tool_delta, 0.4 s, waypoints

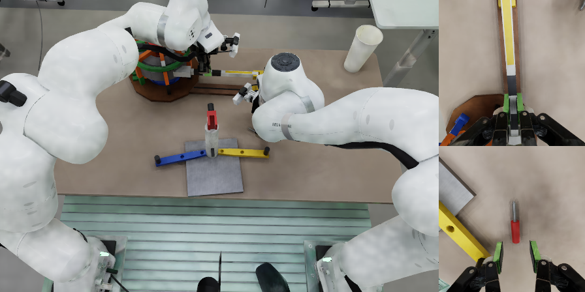R 164 990 533, 0 100 0, 52 0 85, 39. L -26 927 722, 15 99 -1, -5 -1 -100, 13. Camera 1036, 1 90 44, 100 -1 0

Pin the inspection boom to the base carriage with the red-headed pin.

R500500532500500500501 L500500500500500500488
